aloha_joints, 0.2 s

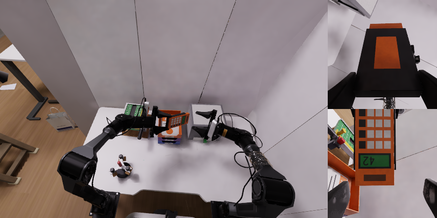R joints -3 88 -54 -87 -64 -6, 357 -129 320, 45 88 -13, 41 -7 91, 84. L joints -16 91 -63 -90 57 -3, 328 17 326, 23 -95 -22, 46 -9 88, 67. Camera -99 12 972, 62 4 -79, 8 -100 2
[-0.286, 1.595, -1.097, -1.578, 0.994, -0.058, 0.67, -0.061, 1.534, -0.946, -1.512, -1.125, -0.103, 0.84]

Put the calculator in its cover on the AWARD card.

[-0.288, 1.594, -1.100, -1.579, 0.990, -0.058, 0.26, -0.060, 1.545, -0.914, -1.500, -1.089, -0.106, 0.84]
